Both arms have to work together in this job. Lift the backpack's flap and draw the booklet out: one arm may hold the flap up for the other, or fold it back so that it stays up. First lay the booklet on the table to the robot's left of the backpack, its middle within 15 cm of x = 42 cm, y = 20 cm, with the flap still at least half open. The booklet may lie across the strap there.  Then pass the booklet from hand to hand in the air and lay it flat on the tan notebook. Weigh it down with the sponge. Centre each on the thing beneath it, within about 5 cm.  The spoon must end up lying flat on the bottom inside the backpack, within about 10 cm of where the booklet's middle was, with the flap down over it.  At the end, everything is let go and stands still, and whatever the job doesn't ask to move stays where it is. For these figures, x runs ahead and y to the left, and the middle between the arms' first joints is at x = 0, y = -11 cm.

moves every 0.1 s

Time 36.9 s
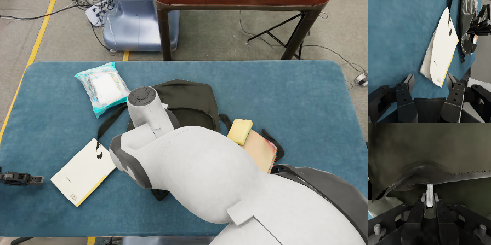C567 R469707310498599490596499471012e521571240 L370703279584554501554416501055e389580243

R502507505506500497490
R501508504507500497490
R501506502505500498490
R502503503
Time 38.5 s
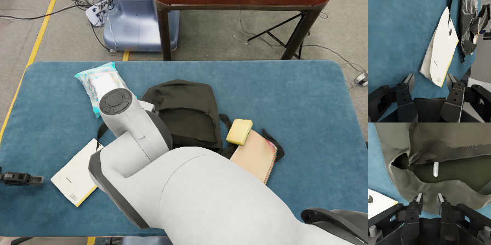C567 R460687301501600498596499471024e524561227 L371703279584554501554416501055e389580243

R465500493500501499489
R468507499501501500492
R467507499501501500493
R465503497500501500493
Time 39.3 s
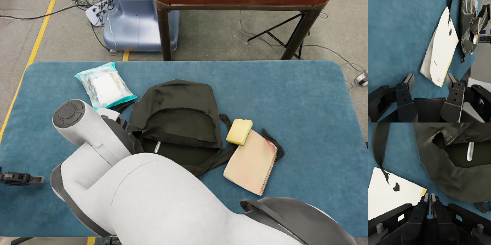C567 R437690298500600500595500470003e514568229 L371703279584554501554416501055e389580243

R482502499
R485503499
R490502500
R493501500
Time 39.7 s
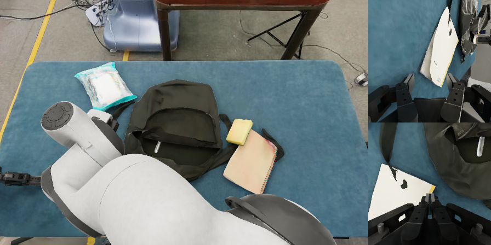C567 R432691298500600500595500469002e511571230 L371703279584554501554416501055e389580243

R493501499
R492501499
R492501500
R493501500
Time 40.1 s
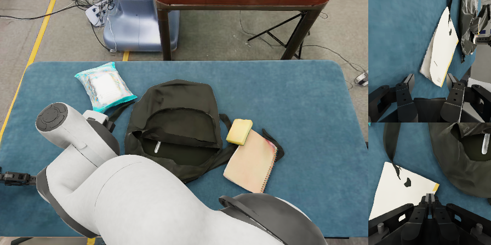C567 R429691297500600500595499469002e510572231 L371703279584554501554416501055e389580243

R496501500
hold
hold
hold
R501515500
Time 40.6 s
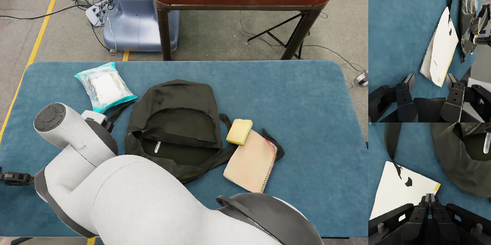C567 R428692297501600500595499469002e509573231 L371703279584554501554416501055e389580243

R503530500
R502526500
R502523500
R501522500
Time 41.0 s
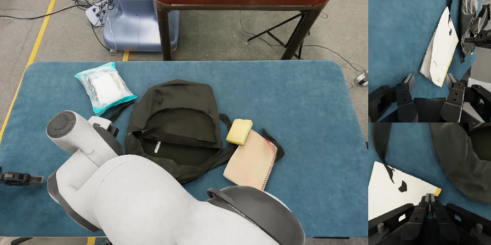C567 R429703297501600499595499469002e506577233 L371703279584554501554416501055e389580243

R502521500
R501518501
R499508500
R499508499 L506503503
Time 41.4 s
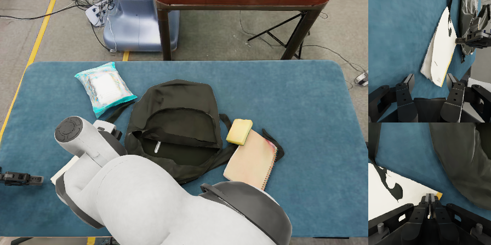C567 R430709297501600499595499469002e505580235 L371703279584554501554416501055e389580243

R500510500 L513505506
R500505501 L520505506
R500502501 L519503503
R500502500 L512500500
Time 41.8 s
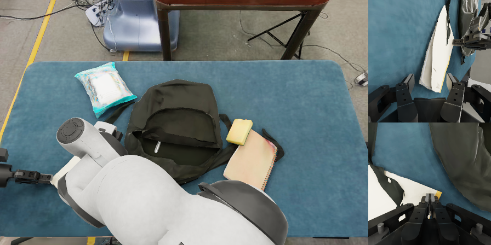C567 R430711297501600499595499469002e504581236 L378704281584554500554416501055e392579244

L509499500
L509500501
L511500501
L509500501
